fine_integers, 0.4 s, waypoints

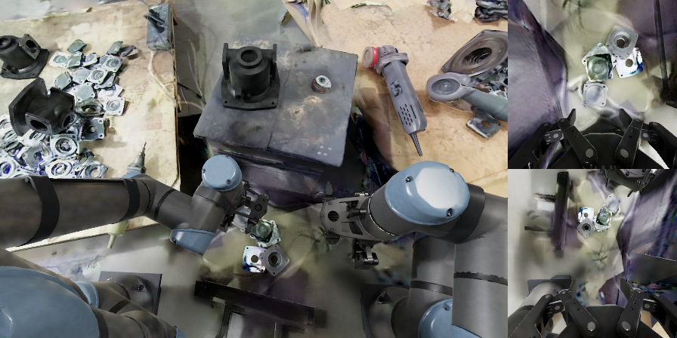R 179 -200 260, -1 0 -100, 100 0 -1, 88. L 267 79 88, 0 -1 -100, -91 40 0, 88. Camera 72 -1 871, 40 4 -92, 4 -100 -2
17918,-20030,26007,-22183,-22196,63,8759,26681,7871,8800,17104,-26270,97,8760

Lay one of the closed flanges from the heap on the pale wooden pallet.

17926,-20027,25994,-22167,-22229,52,8760,26095,6045,6510,16548,-26700,154,8756
